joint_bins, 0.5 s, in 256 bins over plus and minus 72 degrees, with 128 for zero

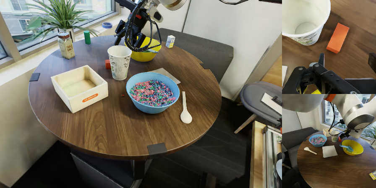R joints -17 42 14 -68 23 117 86, 795 6 71, 21 49 -85, 96 -26 9, 77. Camera 421 514 392, 33 -66 -67, -85 -52 10

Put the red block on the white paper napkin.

128 131 129 124 135 135 134 225
